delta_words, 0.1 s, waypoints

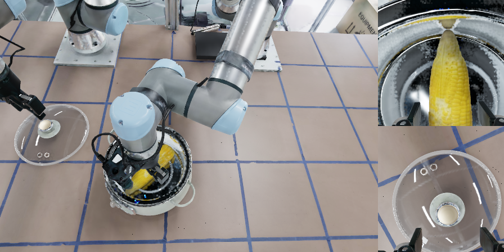R -431 565 356, 0 100 1, -93 0 37, 68. L -78 631 208, 0 100 0, -76 0 65, 71. Camera 707, 5 87 50, 100 -6 0

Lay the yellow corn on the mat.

R up 20 tipaway 0 open 1 L down 6 away 1 tipaway 0 close 1
